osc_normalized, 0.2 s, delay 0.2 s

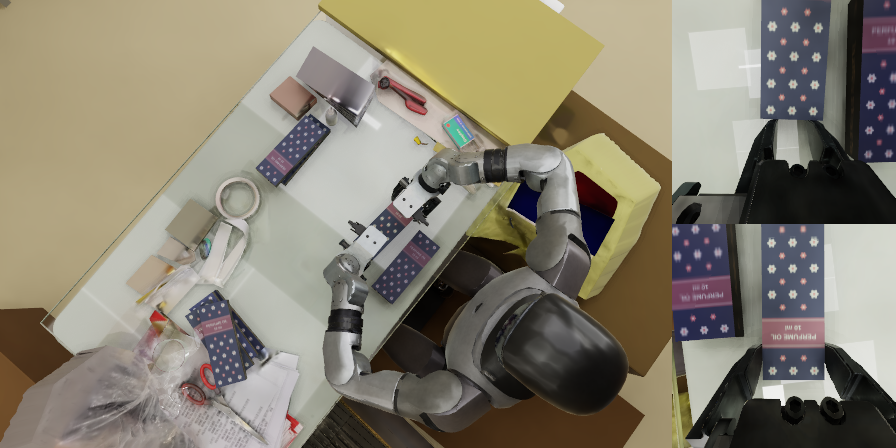R 245 -127 17, 5 46 -89, 99 -11 -1, 61. L 259 17 13, -5 -39 -92, -100 9 1, 30. Camera 239 115 1131, 9 -10 -99, -78 -63 -1

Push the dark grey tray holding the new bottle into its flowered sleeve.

[0.003, -0.011, -0.002, -0.009, -0.001, -0.006, -0.43, 0.000, 0.007, 0.004, 0.000, 0.000, 0.000, 0.27]
